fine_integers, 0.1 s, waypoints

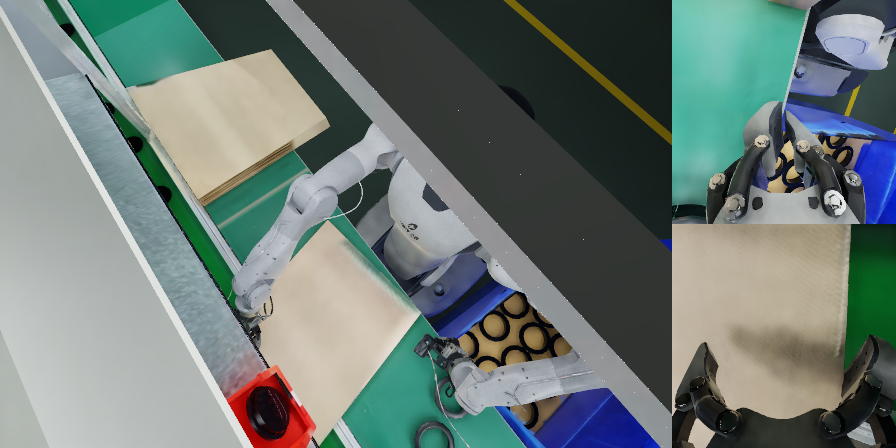R 696 -100 35, 53 27 -80, 15 -96 -22, 126. L 200 318 22, -25 -49 -83, -88 -24 41, 0. Camera 462 89 1239, -19 -24 -95, -78 63 0
69635,-9989,3531,-27579,-1173,-8343,12620,20007,31831,2175,20991,-14658,1009,0

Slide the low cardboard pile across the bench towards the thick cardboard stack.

69137,-7630,3518,-27437,-1299,-8230,12620,19988,31802,2138,20965,-14656,1035,0
